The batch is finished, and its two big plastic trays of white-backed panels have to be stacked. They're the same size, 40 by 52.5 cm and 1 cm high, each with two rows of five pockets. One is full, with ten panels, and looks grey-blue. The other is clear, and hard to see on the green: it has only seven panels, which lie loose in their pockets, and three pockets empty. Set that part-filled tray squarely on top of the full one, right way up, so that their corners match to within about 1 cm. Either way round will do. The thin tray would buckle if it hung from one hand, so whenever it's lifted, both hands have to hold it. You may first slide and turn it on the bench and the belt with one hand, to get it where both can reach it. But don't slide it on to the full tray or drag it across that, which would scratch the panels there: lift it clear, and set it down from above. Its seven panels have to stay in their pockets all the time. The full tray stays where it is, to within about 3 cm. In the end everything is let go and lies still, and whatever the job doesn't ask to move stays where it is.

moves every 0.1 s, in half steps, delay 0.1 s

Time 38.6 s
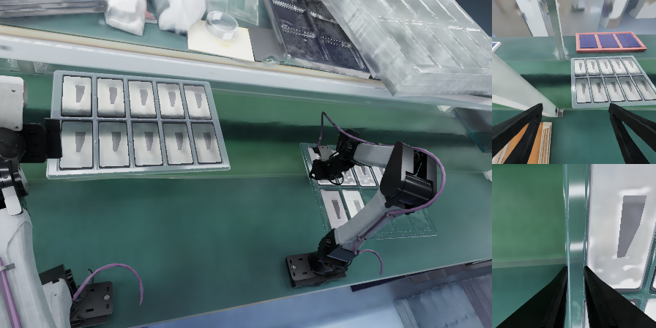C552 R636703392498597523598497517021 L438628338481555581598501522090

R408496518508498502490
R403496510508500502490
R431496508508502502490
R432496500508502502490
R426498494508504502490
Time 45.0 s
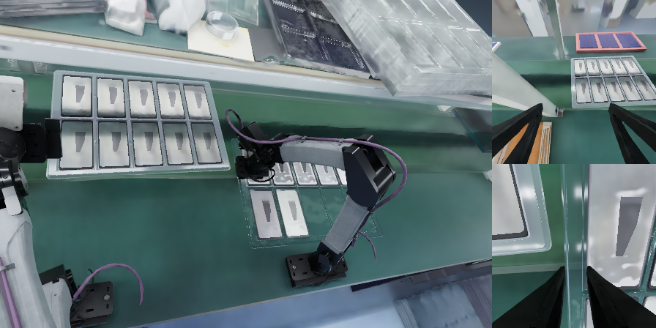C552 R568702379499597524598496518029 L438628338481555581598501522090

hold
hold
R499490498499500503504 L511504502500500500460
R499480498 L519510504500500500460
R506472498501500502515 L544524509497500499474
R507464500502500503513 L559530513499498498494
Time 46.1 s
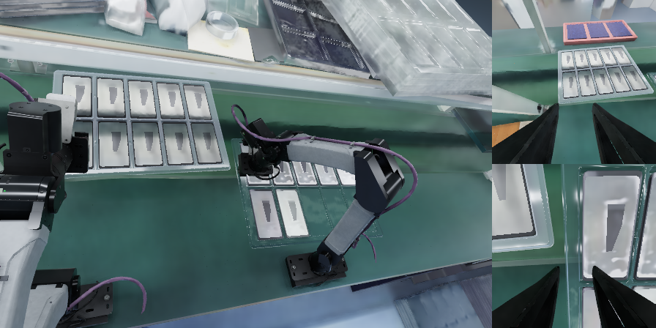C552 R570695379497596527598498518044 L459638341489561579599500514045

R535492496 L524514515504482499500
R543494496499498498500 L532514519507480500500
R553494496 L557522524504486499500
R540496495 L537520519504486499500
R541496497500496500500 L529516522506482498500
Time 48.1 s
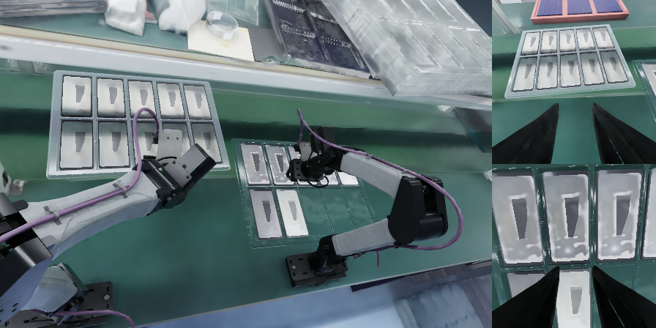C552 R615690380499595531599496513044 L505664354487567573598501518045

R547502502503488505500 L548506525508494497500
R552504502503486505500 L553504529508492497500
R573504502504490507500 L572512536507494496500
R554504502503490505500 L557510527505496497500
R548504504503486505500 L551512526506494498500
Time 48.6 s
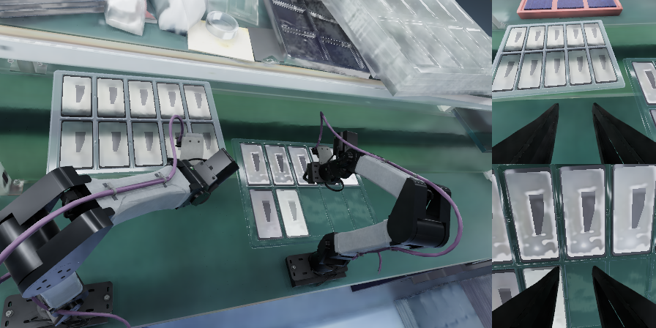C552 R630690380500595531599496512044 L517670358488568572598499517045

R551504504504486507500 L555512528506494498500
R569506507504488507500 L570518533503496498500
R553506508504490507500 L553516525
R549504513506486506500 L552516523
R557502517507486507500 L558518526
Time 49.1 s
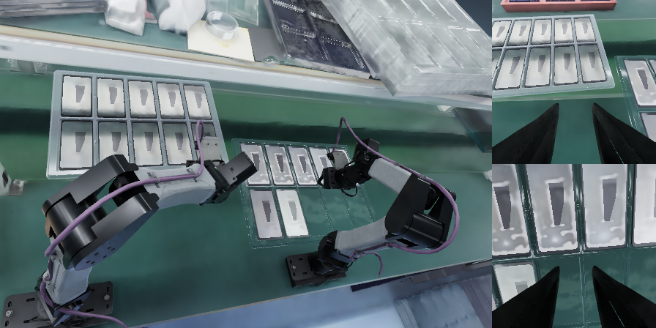C552 R642691379499595531599497514044 L528674362489569572598498518045

R574500520509488506500 L572524532502496499500
R557502517508488504500 L551524522
R552504516508486504500 L545524520
R556504515507486507500 L551526522499496503500
R573506516507490507500 L567532528
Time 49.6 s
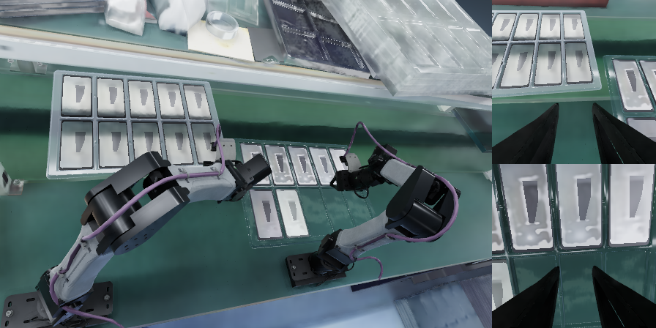C552 R656691380498594533599497515044 L541679368491569572598494518045

R554506512506490506500 L547530517497498507500
R548508511507488507500 L542532513496498508500
R553510510506488508500 L544532516496496508500
R568510512507490510500 L557534524496498505500
R578512508506492508500 L557542520494498506500
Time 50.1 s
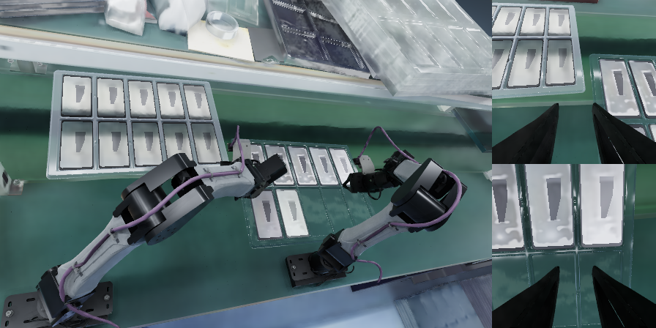C552 R672691382498594535599496515044 L555684374492569572598492519045

R572514507506490508500 L548544514493498507500
R558514507507490510500 L540538509493498507500
R548516507507490510500 L527532504494500509500
R537516504507490510500 L516528499494500509500
R529516504505492511500 L509526496494500509500
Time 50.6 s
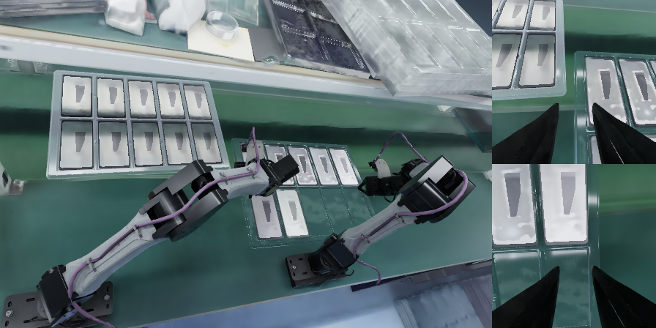C552 R687693382498593537599495516044 L564689378492570571598492519045

R525514505505492511500 L509524496496500508500
R518514505505494511500 L507524496496500508500
R509514503505494511500 L503522493496500508500
R504514502505496511500 L501520494496500508500
R504514502505496511500 L500518493496500508500
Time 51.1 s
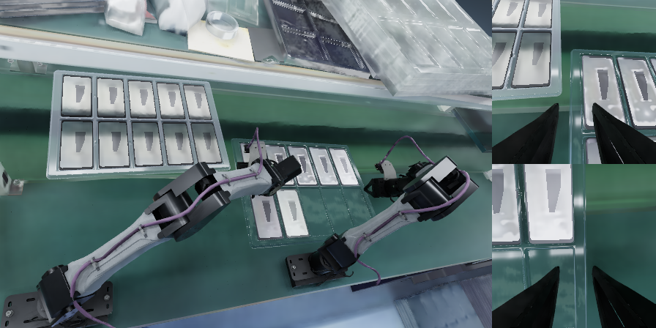C552 R693693383498593537598495518044 L566690379492571570598493519045

R508514504505496511500 L501518494496500505500
R511516505505496511500 L501520494496500505500
R509516503505496511500 L503520493496500505500
R501514502505496511500 L501520494497500507500
R494514502504496509500 L500520493497500507500
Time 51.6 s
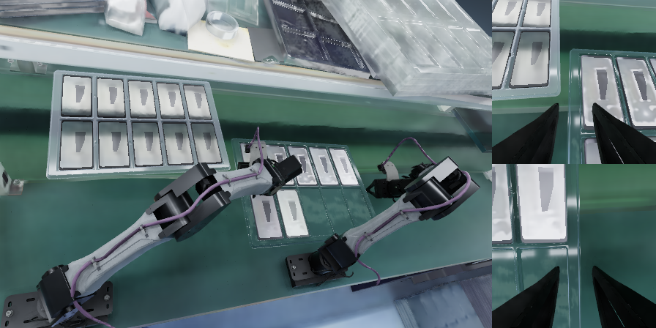C552 R696694383497592538598495518044 L567690379492571570598492519045

R492512503504496509500 L497518492496498508500
R492512503504498509500 L497516492497498507500
R492512503505498511500 L497516492497500507500
R492512503505498511500 L494516492497500507500
R492510503504498509500 L494512494497500507500
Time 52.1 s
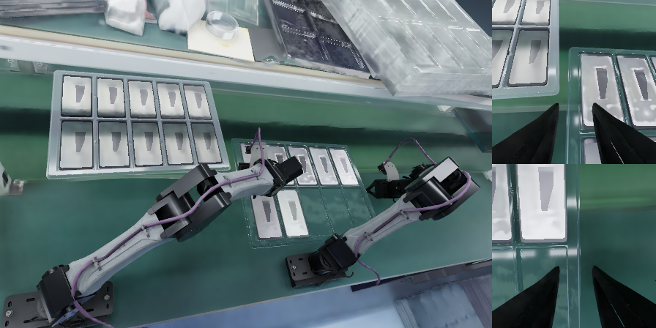C552 R695694383495592539598497518044 L568692379491571569598494519045

R494506502502498506500 L494508499
R497502502 L496504501
L499494503
L501490504
L501490504
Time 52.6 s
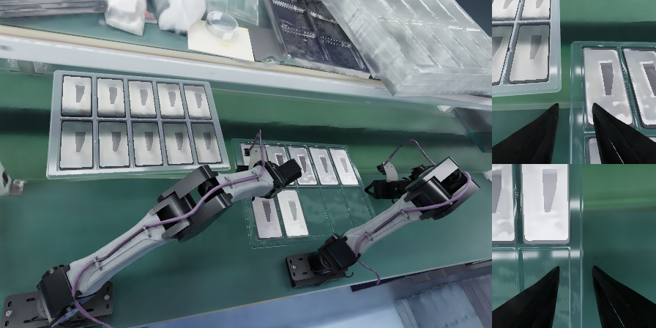C552 R695695383493591540598500519044 L567694378489573568598497519045

L501490504
L501492504
L501492504
L499494503
L499496503
hold
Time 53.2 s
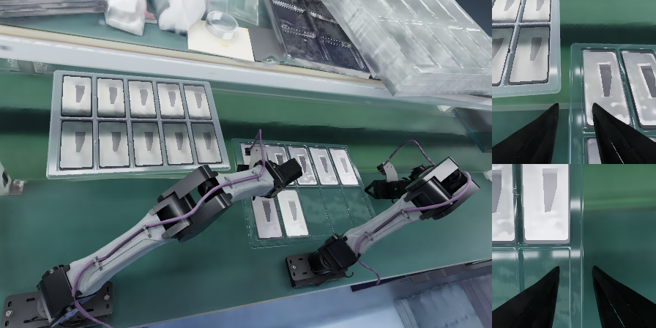C552 R695695383492591540598500519044 L567693378489572569598496519045

hold
R502510499 L502510496
R503522498 L504520492
R503532498 L504532492
R503536498 L505542489
R502532499 L504546488500502500500
R499528498 L503548491
R499526498 L500548493
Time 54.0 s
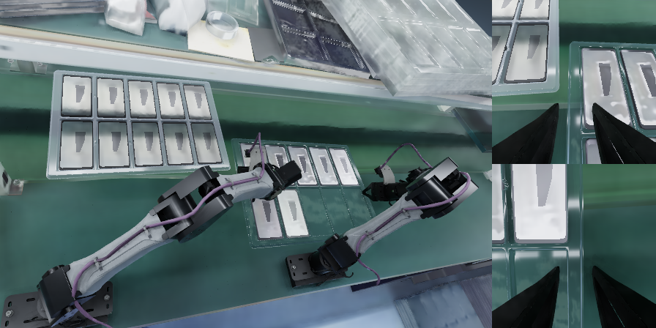C552 R695700383492592539598501519044 L567696377490571569598495519045

R498526497 L502542496
R497524495 L499540496
R495526496 L498544494
R496524498 L497546492
R495520496 L497542492
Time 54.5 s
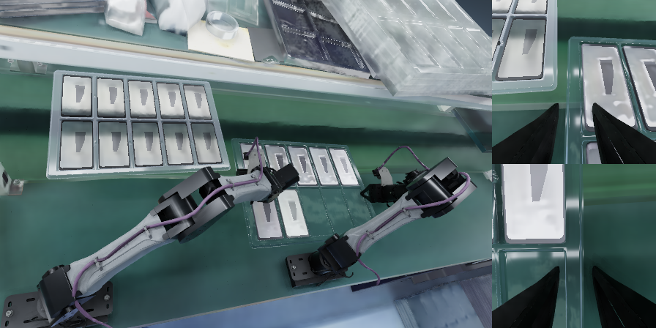C552 R696703383492592539598500519044 L568698378491571570598494519045

R495516496 L497538492
R494514494 L497532492
R495514496 L497530492
R494514494 L496530493
R494514494 L496530493
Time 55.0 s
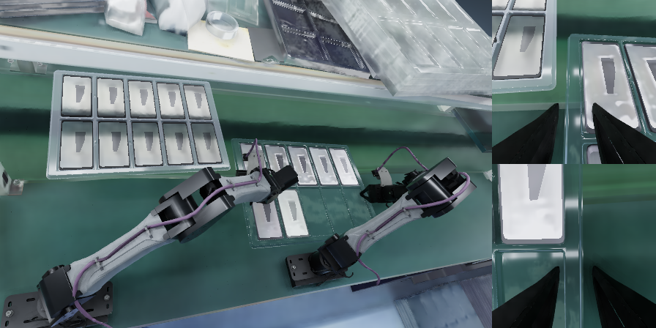C552 R696704384492591540598500519044 L568700378491571570598494519045

R494514494 L497528492
R494512494 L498518494
R497512492 L501506497
R497512492 L501508497
R497512492 L501508497
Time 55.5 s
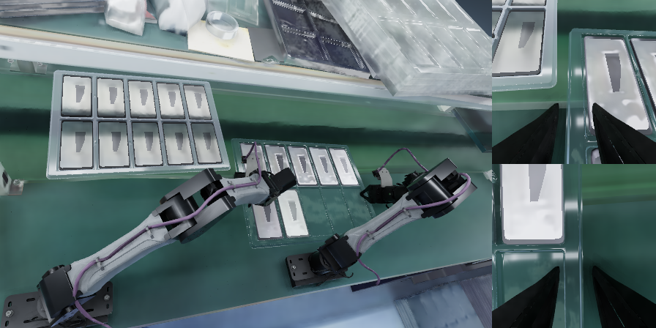C552 R696704384491591541598501518044 L567702377490571570598495519045

R496512493 L501506497
R496512493 L501506497
R497512492 L501506497
R497512492 L501506497
R497512492 L501506497
R497512492 L501506497
R496512493 L501506497
R496512493 L501506497
R497512492 L501506497
R497512492 L501506497
R496512493 L501506497
R497512492 L501506497
R497512492 L501506497
R497514492496502498488 L501506497497500499488
R497514492496502498488 L499506498498500501488
R497514492493502497482 L495508496497500502482
R503514493494502494488 L492508496498500504488
R504514492494502494473 L492508496497500507470
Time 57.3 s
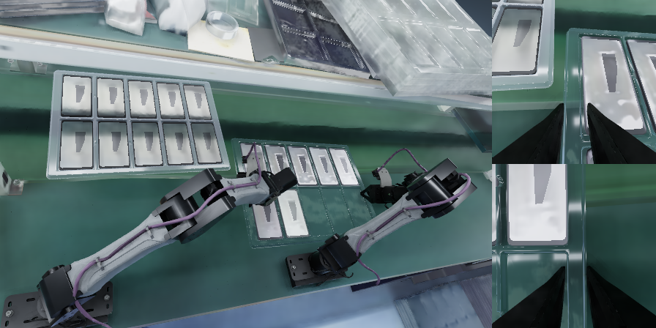C552 R695704384490590543598502519023 L568702378491570571598493520024

R503516491492502496478 L495508496496502505476
R501516490492502496480 L498506497498502504480
R501516490492502496480 L499506498498502504480
R501516490492502496480 L499506498498502504480
R503510493491502497490 L499502498
R505504497491502497490 L500500500
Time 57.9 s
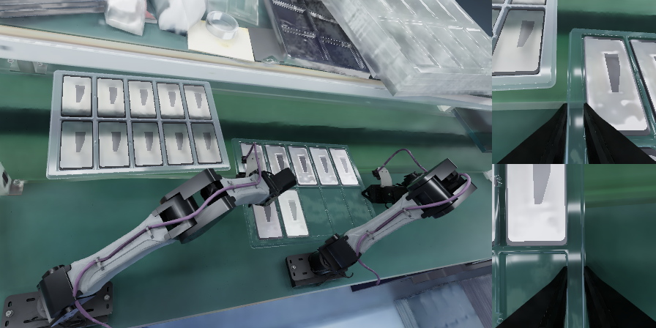C552 R695704384491590543598501519021 L568702378490570570598494520021

R505502497491502497490
R505502497491502497490
R506502498492502496490
R506502498492500496490
R506502498492500496490
R506502498492502496490
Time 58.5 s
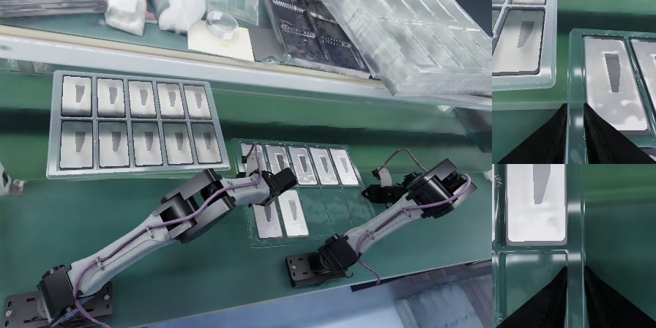C552 R695704384491590543598501519021 L568702378490571570598494520021

R506502498493502497490
R506502498
R505502497
R505502497
R504502495
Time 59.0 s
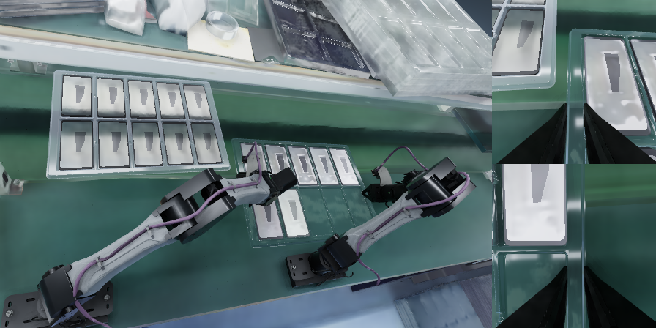C552 R695704384492591540598501519021 L568702378490571570598494520021

R505502497
R501496497 L499492498500502500490
R497490499502500499490 L498486497500500500490
R496482498 L497472495
R497474495 L494460494503500501490
R494468494 L493452493
R494464494503500501490 L493446493
R494464494 L492446491
R494464494 L494448492
R493466497 L493448493
R492466498 L493448493
R491468501506498501490 L494448494
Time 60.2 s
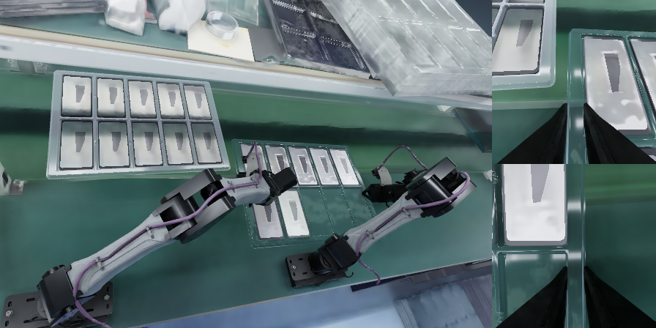C552 R695703383492592539598501519021 L568702377491572569598494519021

R492470503506498501490 L494448494
R493476504508498502490 L493450497
R494482509509498503490 L496454501508498502490
R496488515511498502490 L497458507509498503490
R499490517513498501490 L499464513511498502490
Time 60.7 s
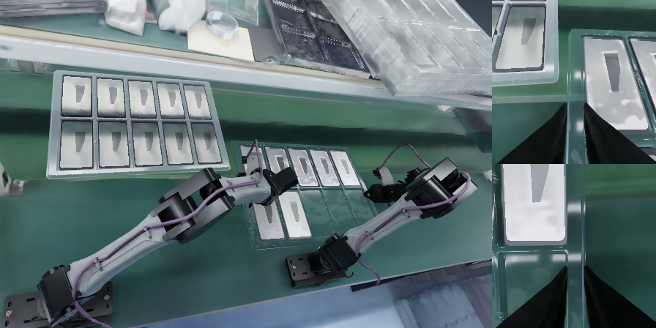C552 R694701381492593535598501519021 L567700375491574567598495519021

R501490519513498501490 L502468513510498501490
R501490519513498501490 L503470515512498499490
R501490516510500501490 L504474514509498499490
R502492513509500499490 L504480514508500497490
R502496511506500498490 L505486511
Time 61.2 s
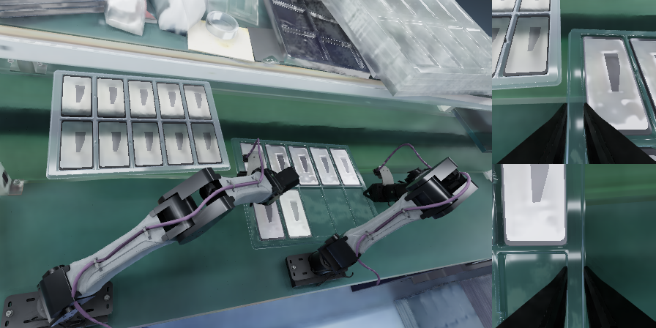C552 R694700382491592539598502519021 L567697376489571569598497519021

R504498507 L506492508
R506500506 L508496504
R505502504 L508498504
R506502501 L507498503
R506502501 L506500501
R504502502 L506500501
R506502501 L506500501
R506502501 L506500501
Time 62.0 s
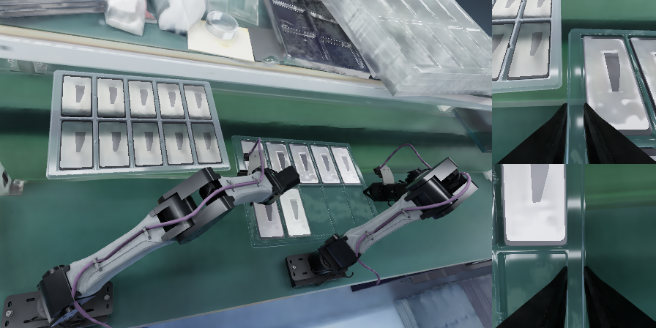C552 R694699383491591540598502519021 L566697376488570570598497519021

R506500501 L507498500
R504500502 L506498498
R504500502 L506496498
R501488502 L503486501
R498474501 L498474501499500498490
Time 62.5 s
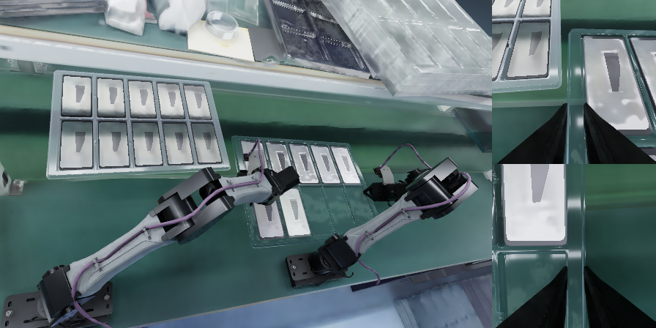C552 R694699383491591540598501519021 L567697376489570571598497519021

R488460503502500499490 L487462502500500500490
R477448506 L478452503
R456446513 L457454507503498501490
R438454519503500501490 L440460511
R423472522 L425474517
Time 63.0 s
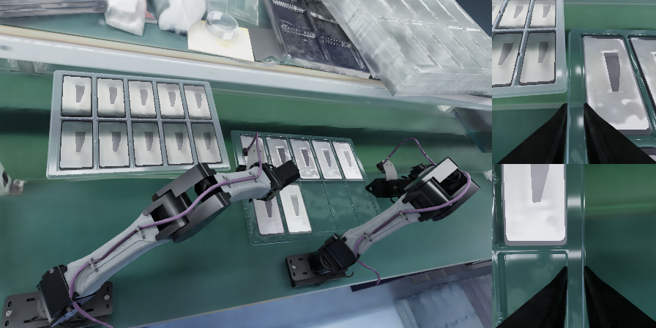C552 R688690384491590542598500520021 L561689377489569571598496519021

R419484523 L420488520499500503490
R436492519 L436500519
R436498519 L437510521
R434502520499502498490 L434514520
R424504519 L422518521498500501490
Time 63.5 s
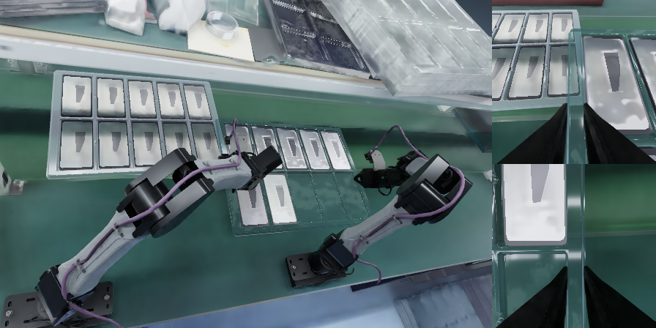C552 R672688389490590543598501521021 L545685380488569572598497520021

R419502523 L419512523
R420500524 L418512526
R420500524 L418514526
R445500518 L442514522
R445502515499504498490 L442514522
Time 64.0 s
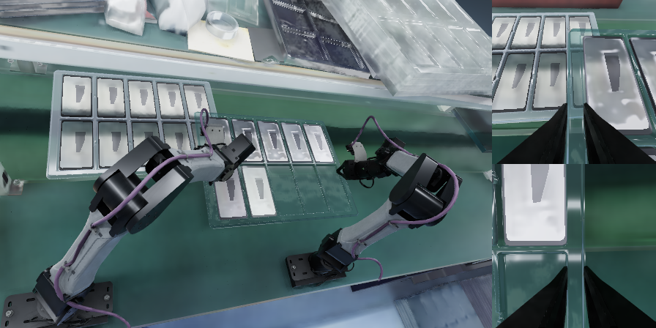C552 R655688394489590542598501522021 L528685383486569571598497521021

R441502516 L438516522
R426504518 L423518522498500501490
R443504516 L440514521
R443502516 L441514523
R440500518 L438516522
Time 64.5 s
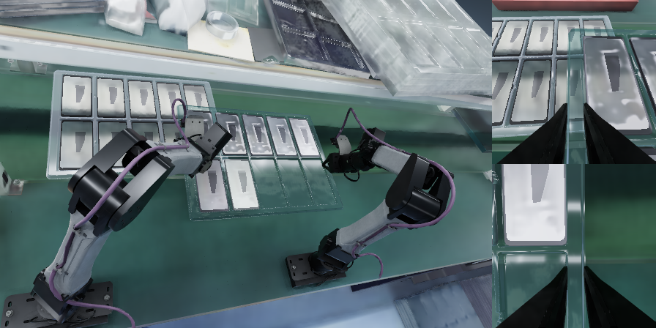C552 R642688397489590542598502522021 L515685386486569571598498521021

R425500521498502497490 L422518523
R442500517 L438514519
R443500519 L440514521
R440500521 L436514523
R426500526 L421516526
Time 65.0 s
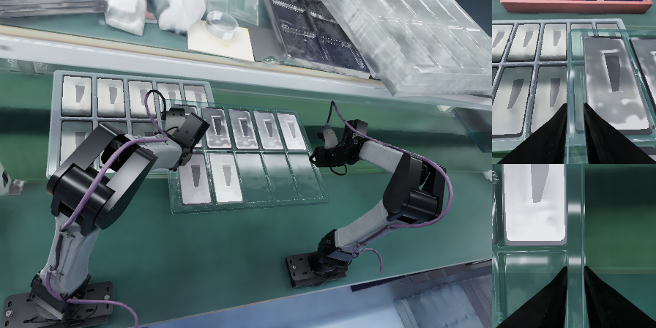C552 R628688400489590541597501522021 L501686389486570570598497522021

R440500526 L436512523
R439500531 L436512523
R434502534 L430514525503498501490
R422502538501500497490 L418516526
R438502534 L435512524
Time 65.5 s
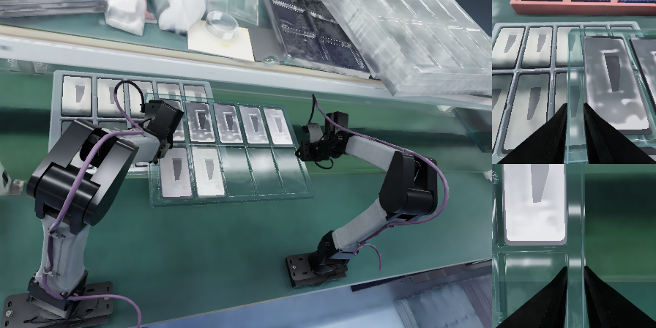C552 R613688403490591541597501522021 L486686392487570570598497522021

R438500534 L436510526
R434500534 L430510528
R420500539 L416512529
R436502531 L433514523
R438502529 L433514523500500500490
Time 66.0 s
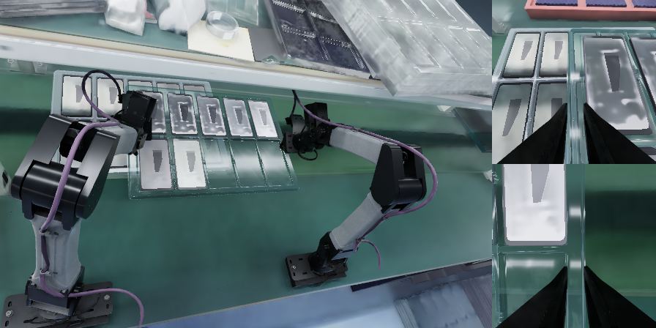C552 R598688408489590541597501523021 L472685395486570570597497523021

R435502529 L432516524
R421502536502502496490 L418516528
R439502531 L434514527
R442502532 L437514532503502501490
R438500534503504493490 L436514538
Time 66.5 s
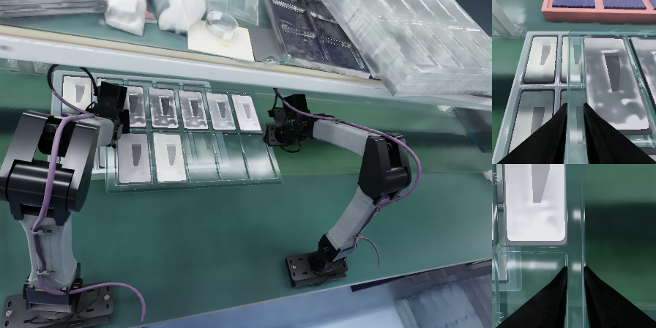C552 R585688411487590541597502525021 L458685396484570570597498524021

R426500540503504493490 L422516542
R442504532501504494490 L436522538
R445508525500506493490 L440526536
R443510523497506492490 L438530537499504498490
R429508531500506493490 L421530541
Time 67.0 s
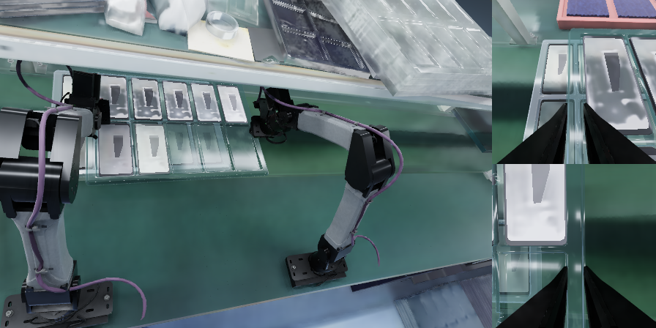C552 R570687416487590542596502526021 L444684400483569570597498525021

R420508532500506493490 L414526541
R422508528500506493490 L416526539
R439508524500506493490 L434528534501504497490
R451512521500506493490 L446534534
R461516517499506491490 L455540530
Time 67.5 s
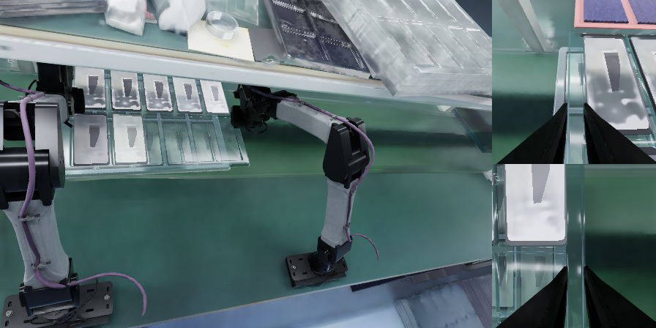C552 R555687420486590542596503527021 L429683403482569570596498526021

R465518516500506493490 L456540532
R477516513500506493490 L470536527
R483520511503506493490 L477538527
R487520513503506493490 L482538527
R487522516503506493490 L478540529
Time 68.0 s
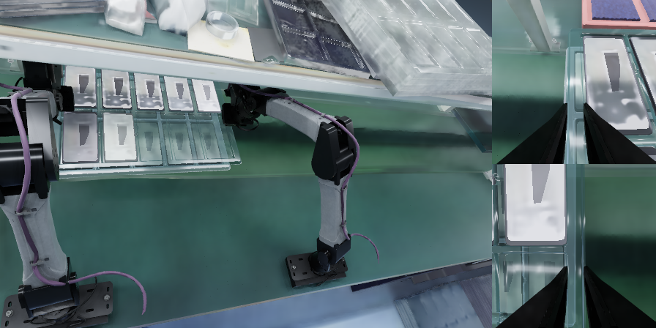C552 R549689421486591540596503527021 L422686404483571569596498526021

R485522517503506493490 L477540527
R488522518506506494490 L482540527
R492522517506506494490 L486538529504502499490
R495522518506506494490 L488538529507502500490
R494520521508506494490 L488534529507502500490
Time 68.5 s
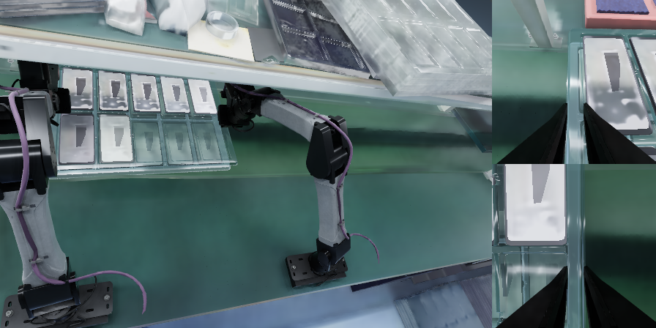C552 R547692421487591539596502527021 L420690404483572567596498526021

R494514521508506494490 L488528529507502500490
R496510519508506494490 L488524529508502502490
R496508519508506494490 L488522529510502501490
R496508519508506494490 L488520529510502501490
R496508519508506494490 L488520529508502502490
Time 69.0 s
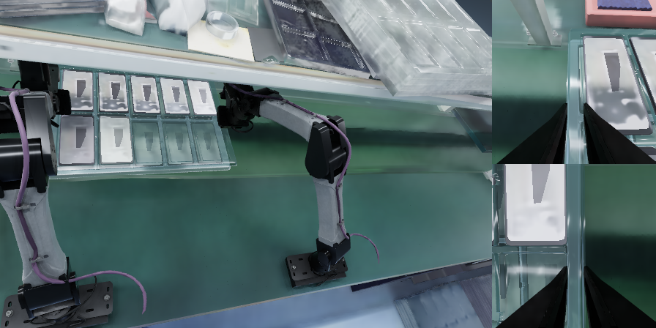C552 R546693422487591538596502527021 L420691404483572567596498526021

R497508517507506496490 L493522529507502500490
R503506512507506496490 L498518526507502500490
R506500508505504497490 L498510518506502501490
R504496507505504497490 L496498512
R503496505 L497492509
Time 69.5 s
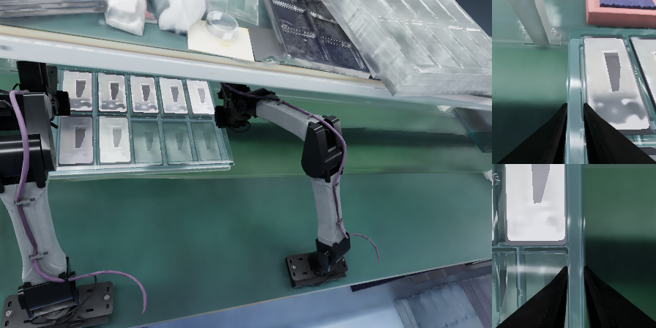C552 R545695423489591541597500526021 L419694407485571569597496526021

R505496504 L497492507
R506498501 L498496504
R506500498
R506500498
R507500500
R506500498
R506500498
R506500498
R506500498
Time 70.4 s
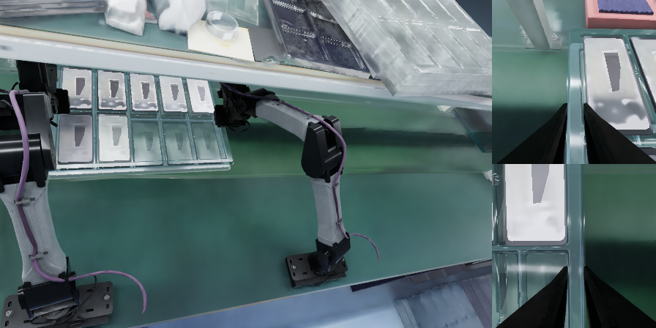C552 R545694424489590542597500526021 L418693408484570570597496525021

R506500498
R506500498
R506500498
R507500500
R506500498
R504500499
R503510505 L499510503
R501518509 L497518507
R499526510 L497526509
R495534511 L494528509
R492534510 L493524504
R491532511498496501490 L492518503500498500490
